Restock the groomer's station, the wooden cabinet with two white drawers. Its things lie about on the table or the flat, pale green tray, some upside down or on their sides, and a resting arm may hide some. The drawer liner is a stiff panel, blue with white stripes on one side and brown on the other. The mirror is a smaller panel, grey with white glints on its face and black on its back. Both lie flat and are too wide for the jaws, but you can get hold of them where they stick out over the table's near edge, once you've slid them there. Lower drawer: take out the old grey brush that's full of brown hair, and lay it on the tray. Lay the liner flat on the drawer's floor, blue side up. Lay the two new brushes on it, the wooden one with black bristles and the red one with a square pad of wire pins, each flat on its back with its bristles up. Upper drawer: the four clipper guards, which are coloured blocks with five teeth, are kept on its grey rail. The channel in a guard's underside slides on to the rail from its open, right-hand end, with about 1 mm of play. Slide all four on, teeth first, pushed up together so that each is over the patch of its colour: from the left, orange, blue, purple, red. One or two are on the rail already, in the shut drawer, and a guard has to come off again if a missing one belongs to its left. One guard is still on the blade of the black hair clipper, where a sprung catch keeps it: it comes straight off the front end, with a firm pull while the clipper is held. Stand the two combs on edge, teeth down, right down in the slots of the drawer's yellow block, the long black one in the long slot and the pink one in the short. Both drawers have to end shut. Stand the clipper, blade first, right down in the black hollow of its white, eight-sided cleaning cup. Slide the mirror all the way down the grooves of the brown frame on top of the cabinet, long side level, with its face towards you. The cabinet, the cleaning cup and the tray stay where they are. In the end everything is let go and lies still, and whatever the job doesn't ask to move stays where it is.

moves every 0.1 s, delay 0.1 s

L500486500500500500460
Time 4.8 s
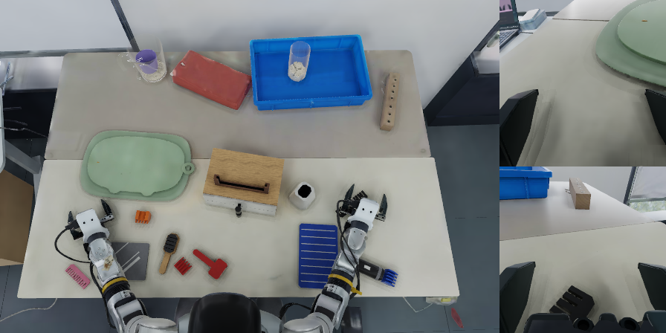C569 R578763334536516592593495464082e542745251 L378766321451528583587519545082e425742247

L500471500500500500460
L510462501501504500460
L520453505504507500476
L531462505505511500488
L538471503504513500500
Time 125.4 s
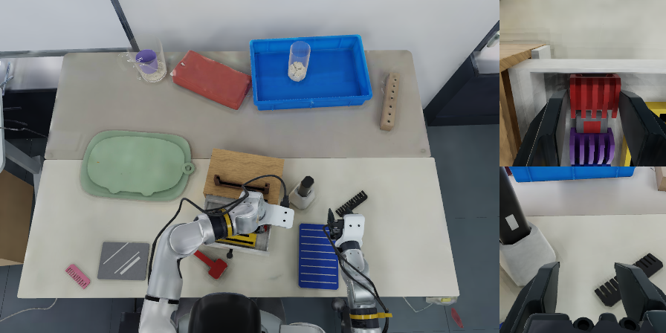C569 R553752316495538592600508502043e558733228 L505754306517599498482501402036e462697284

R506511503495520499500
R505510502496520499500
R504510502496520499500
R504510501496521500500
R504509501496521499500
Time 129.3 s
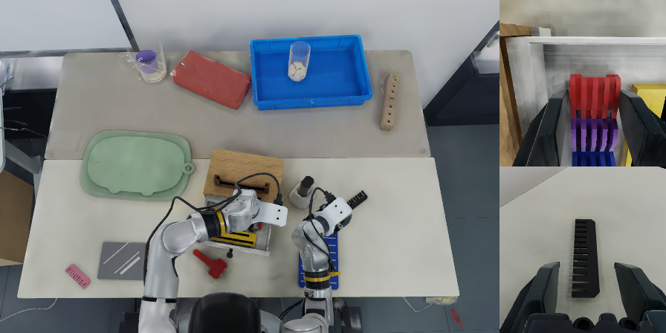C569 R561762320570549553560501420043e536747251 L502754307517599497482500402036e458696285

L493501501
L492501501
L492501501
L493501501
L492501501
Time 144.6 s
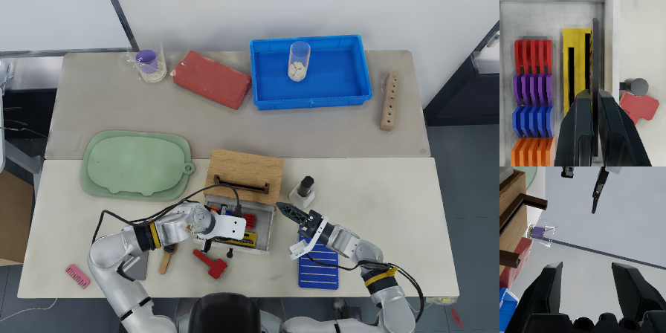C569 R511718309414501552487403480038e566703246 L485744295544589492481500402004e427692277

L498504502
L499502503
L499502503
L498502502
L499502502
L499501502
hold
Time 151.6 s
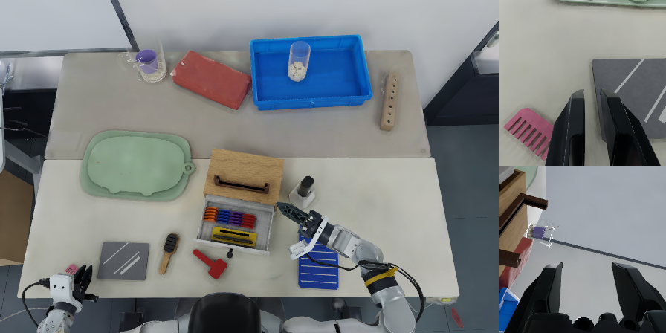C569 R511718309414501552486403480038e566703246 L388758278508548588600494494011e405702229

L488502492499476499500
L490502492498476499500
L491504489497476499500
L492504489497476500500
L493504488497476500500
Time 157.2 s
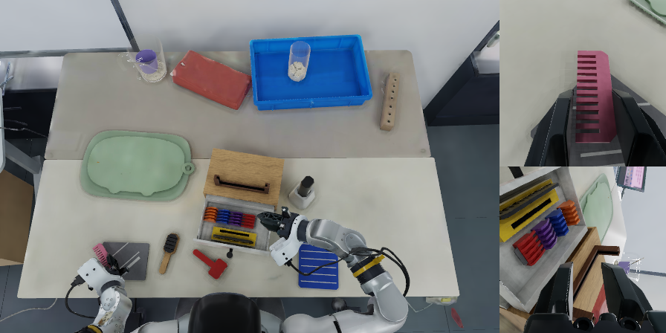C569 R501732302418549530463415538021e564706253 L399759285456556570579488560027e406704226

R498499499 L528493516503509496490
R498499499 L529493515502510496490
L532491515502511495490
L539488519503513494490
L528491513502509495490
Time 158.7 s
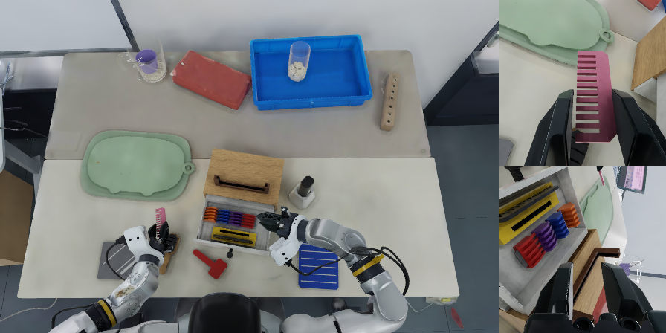C569 R501731302417548529463415538021e564706253 L438745305506549587593466512027e405710235

L540484508502515494490e502515511
L541483507502517495490
L535483506503515496490
L537484504503516495490
L539487502502517495490
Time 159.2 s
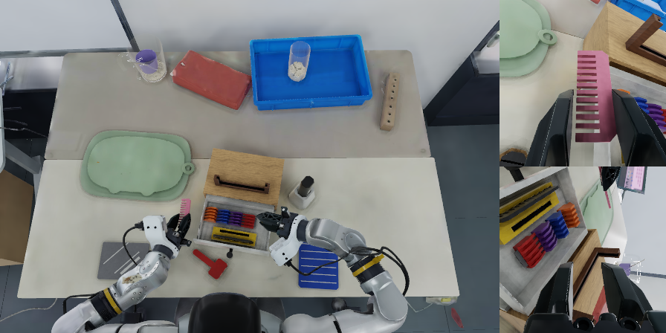C569 R501731302417548529463415538021e564706253 L454739309529545585591460490027e406714241

L531489501501514496490
L531491499501516496490
L534490497501518496490
L539489496502522495490
L537493493500523496490e508510517
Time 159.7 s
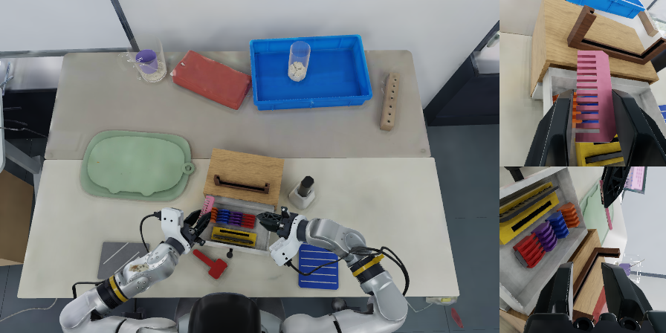C569 R501731302417548529463415538021e564706253 L468735309552540576583456466027e408717247

L524497494500515497490e506509510
L520496494500515498490
L520492496502515498490
L519493496501514498490
L517496494499514498490
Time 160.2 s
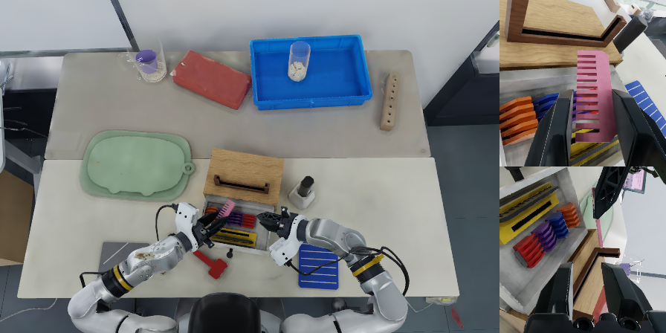C569 R501731302417548529463415538021e564706253 L478734307570539560571453447027e410719253

L515496494499514498490
L515495495499514498490
L511495496499510498490e506505508
L509494496500509498490e506505507
L509492497501510498490
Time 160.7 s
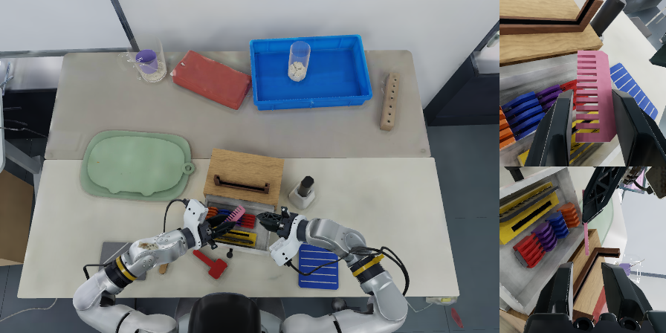C569 R501731302417548529463415538021e564706253 L483736305580540545560450437027e412720257

L508492498501511499490
L510492497501512499490
L508494497500508499490
L505493499501504499490
L503492500502502498490
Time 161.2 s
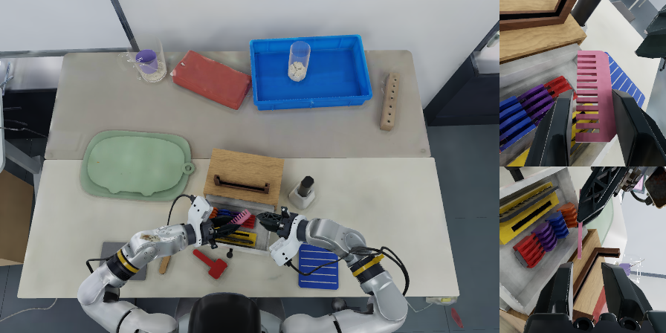C569 R501731302417548529463415538021e564706253 L486736304585541533551449431027e414720260

L503491500502501498490e502503502
L503491501502501498490
L502491502503500499490
L501493502
L501495501
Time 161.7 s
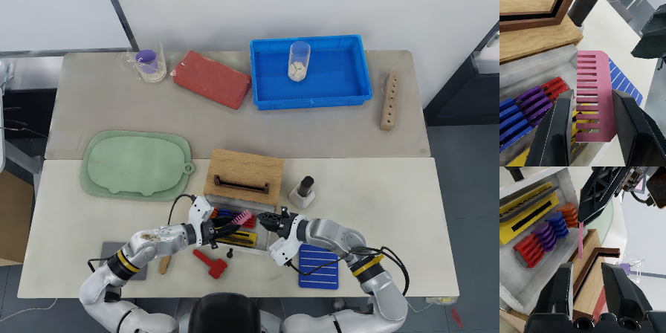C569 R501731302417548529463415538021e564706253 L486735304586540532550449430027e414721260

L501496501
L501497501
hold
hold
hold
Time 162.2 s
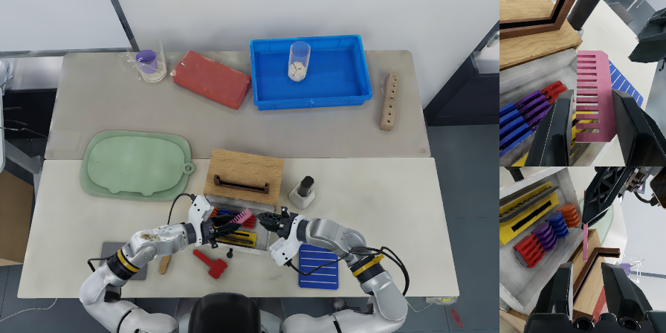C569 R501731302417548529463415538021e564706253 L487734304586539533550450429027e414721260

hold
R494504503
R488507505
R486510505501500500500
R492508503
R494506503
R494505503
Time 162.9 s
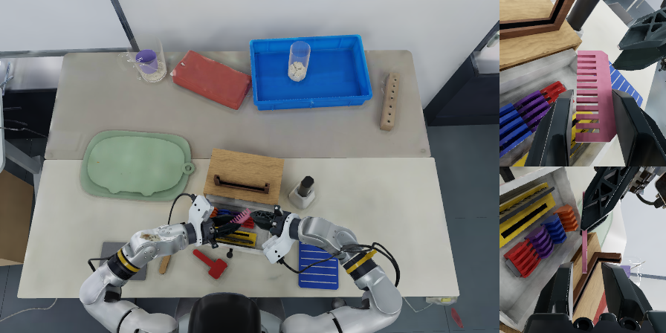C569 R496734304417548529465415538021e563710256 L487734304586539533550450429027e414721260

R493505503
R494505503
R494505503
R494505503
R495504502
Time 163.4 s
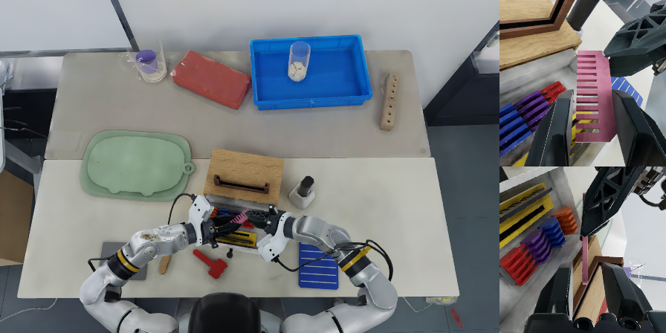C569 R493735305417547529465414538021e562712258 L487734304586539533550450429027e414721260

R498503501
hold
hold
hold
R499501500501499499479
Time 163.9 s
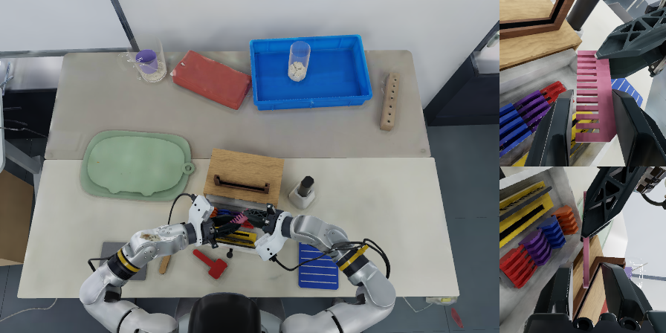C569 R492736305417547529465415538021e561712259 L487734304586539533550450429027e414721260

R499500499501499500479
R499500500501500500492
hold
hold
hold
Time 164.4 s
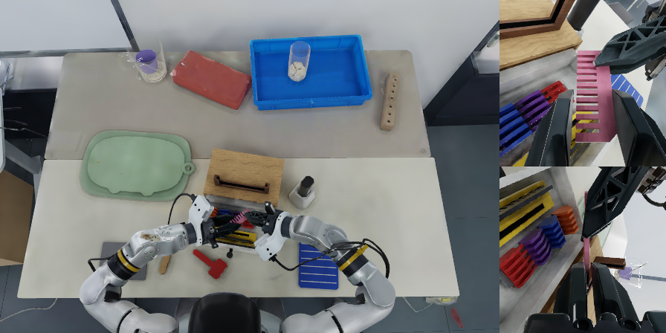C569 R492736305417548530464414537004e561713259 L487734304586539533550450429027e414721260

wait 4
L499499499500500499514
L497499499500500499513
R500500499499500500497 L487494495500500500511
R501500500498501500497 L476492493
R501501499494504500497 L467490496
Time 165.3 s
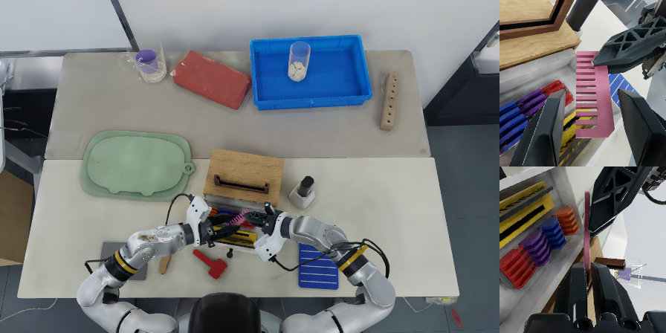C569 R492736305417548529464414537004e561713259 L484733303586539533550451429038e413720259

R501501498490507500497 L464490501e488487481
R500502498491507499497 L471493505e493494487
R500502498490507499497 L469495511
R500503497488508499497 L464497515
R500503497488509499497 L461499517
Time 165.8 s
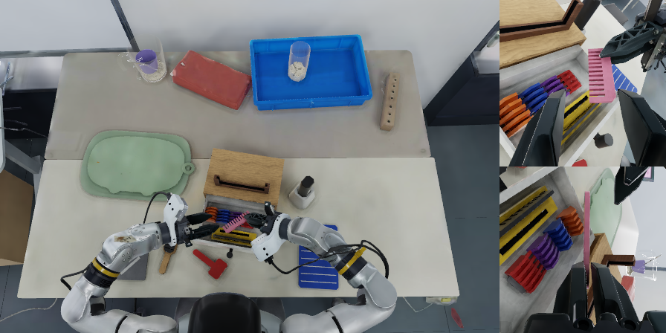C569 R492737304420552531467420550004e561712259 L472729304587537532548449428038e408714253

R499503497487509499497 L461499517
R499503497487509499497 L460498518
R499504497487509499497 L461498518
R498505496486510499497 L473503511
R498505496483511498497 L485505505
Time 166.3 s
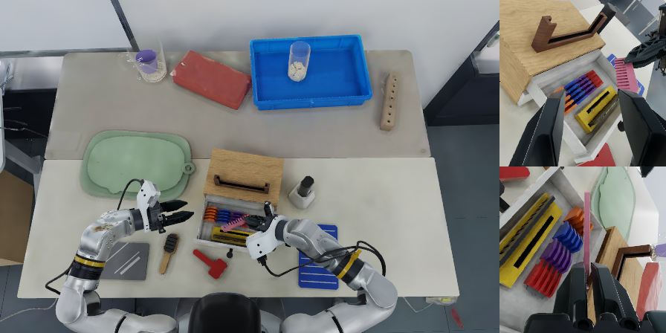C569 R492738302425558531474431568004e561711259 L457726311587537532548450428038e408710253

R498506495481512498497 L493504501
R499507496481513497497 L495503501
R500507496481513497497 L496503501
R501507497481513496497 L497502500
R502507497480513496497 L498502500
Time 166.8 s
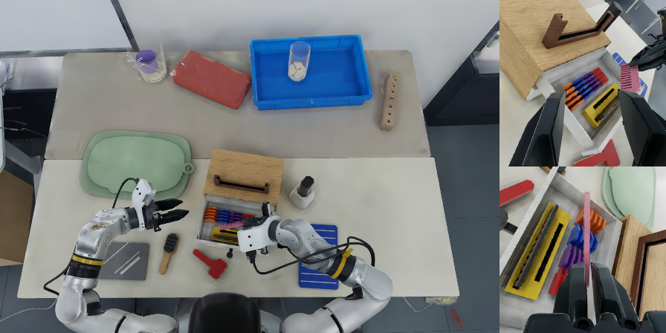C569 R490739301432568527487452587004e559710264 L455727312586538533549449429038e408710253

R502506497481513496497 L498501500
R502506497481513495497
R502505498481514494497
R502505498481514494497
R503506498482515494497
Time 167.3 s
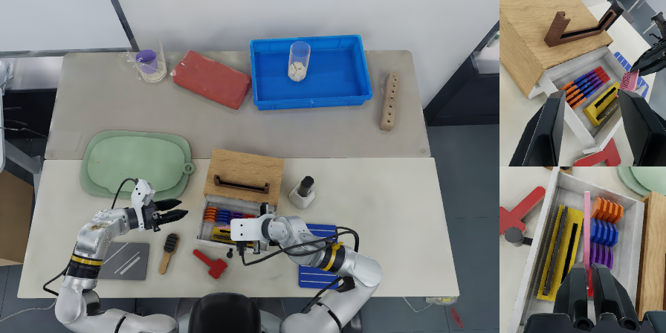C569 R489740298440578518501478598004e553709271 L454728312586539533550449430038e408710253

R503508498483514493497
R503508498485513492497
R503509499490509492497
R503509501495505493497
R503509503498503494497e496492503
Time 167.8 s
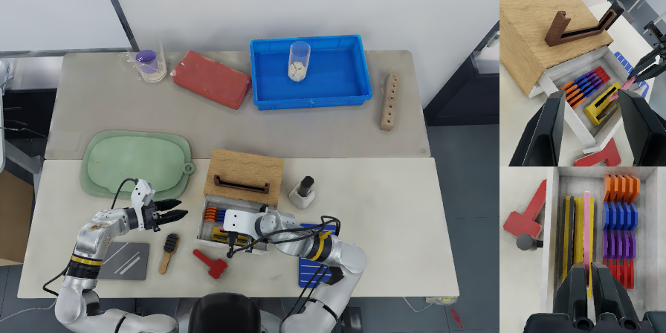C569 R489743296450586508515499599004e546709276 L454728311586539533550449430038e408710253

R502510502498502495497e497491503
R501510501498501495497
R500509500498501496497
R500504501
R501502502
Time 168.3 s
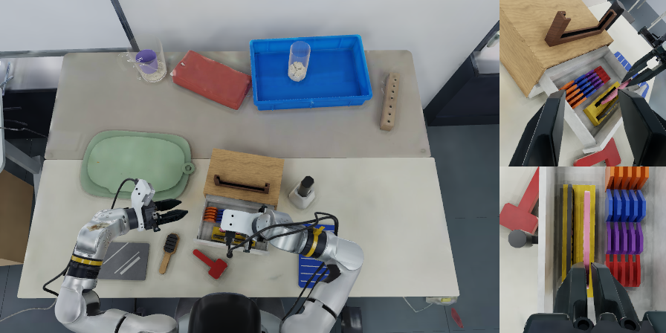C569 R489747296456590507517501599004e545708278 L454728311586539533550449430038e408709253

R501500502
R501500503
R501500503
R500500503
R500499502
hold
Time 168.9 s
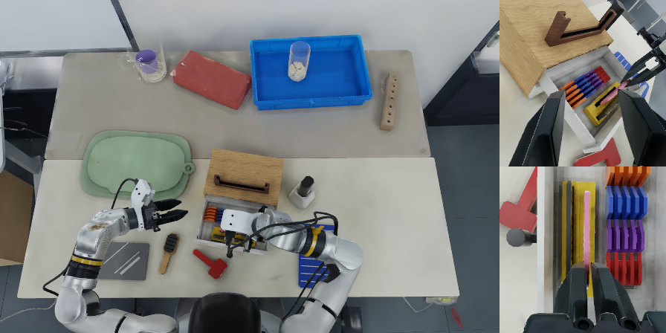C569 R489747296457590506517501598004e544707278 L454728312586539533550449430038e408709253

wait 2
R500502501
R500504501501499499497
R500505501
R500506501
R499506500
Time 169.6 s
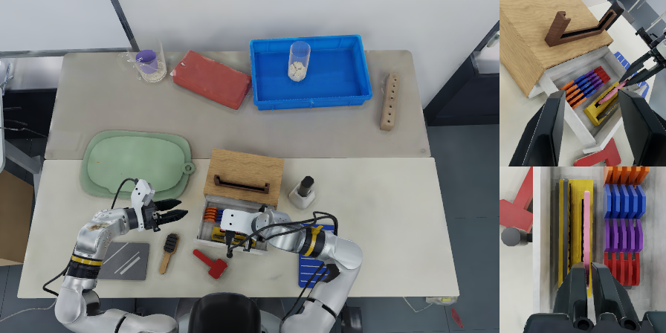C569 R490748297458590507517500599004e544707278 L454728312586539533550449430038e408709253

R499506500e502496499
R498506500e502495499
R497506500
R498509498499500503497
R501510498499501504497
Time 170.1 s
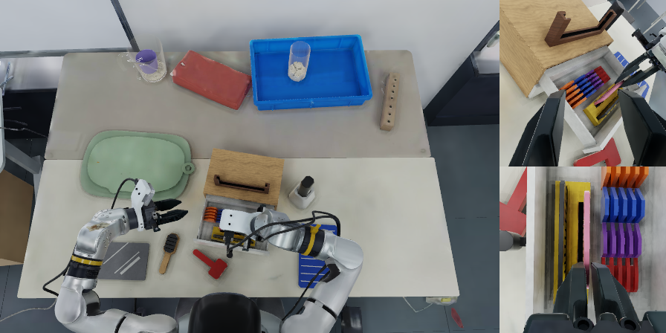C569 R489750298457590509516498599004e545706278 L454728312586539533550449430038e408709253

R500500500500500500497
R500500500500500500497
hold
R501502500
hold
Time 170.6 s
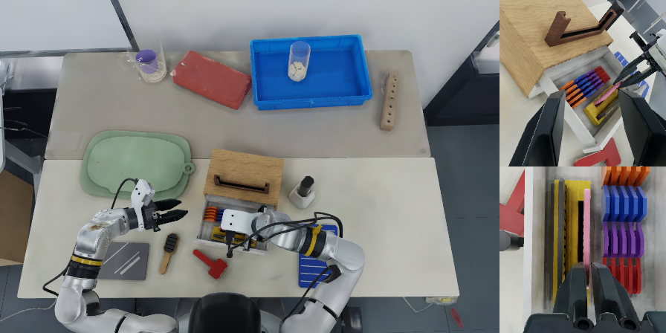C569 R489751298455589509517499599004e545707277 L454728312586539533550449430038e408709253

hold
R501496499
R501493498499500500497
R502490496498500499497
R501490495497500498497
R501492496
R500494497
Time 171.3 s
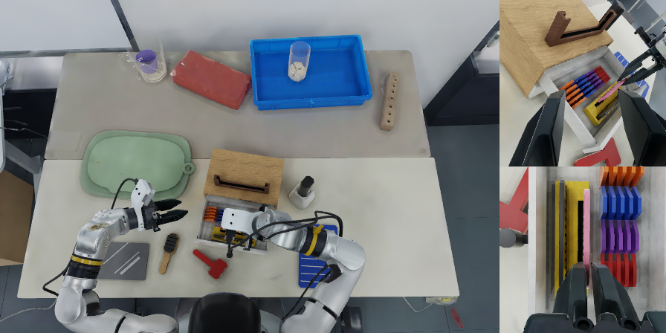C569 R490748298457590508518499598004e545705278 L454728312586539533550449430038e408709253

R500498498
R499500498e502493499
R499502499e502493499
R499504498
R500504498
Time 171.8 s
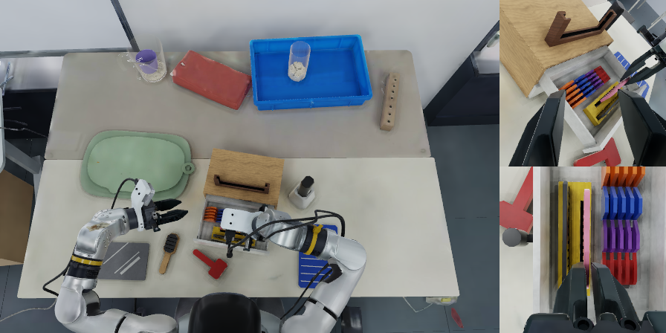C569 R490747297458590508517500598004e545703278 L454728312586539533550449430038e408709253

hold
hold
hold
hold
hold
hold
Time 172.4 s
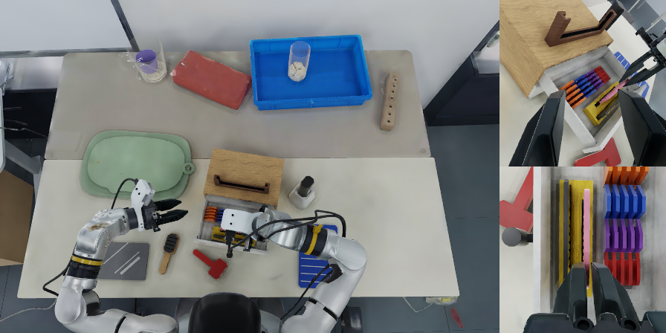C569 R490748297457590507518501598004e546703277 L454728312586539533550449430038e408709253

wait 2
R499501500
R499502499
R499503499
R499504499
R499504499
R498504500
